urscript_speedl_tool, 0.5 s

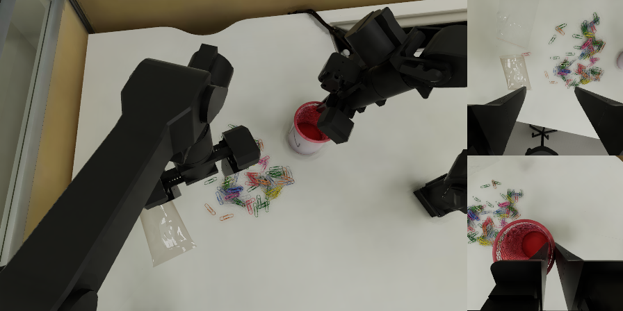R 186 506 325, -42 88 22, 47 0 88, 6. L -56 458 146, 0 100 -2, 91 1 41, 80. Camera 598, 0 92 39, 100 0 0

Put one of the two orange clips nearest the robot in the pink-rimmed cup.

speedl(in_tool([-0.001, 0.001, 0.002, 0.01, 0.03, 0.00]), a=5) # right
rq_move(177) # right
speedl(in_tool([0.000, 0.000, 0.000, 0.00, 0.00, 0.00]), a=5) # left
rq_move(19) # left
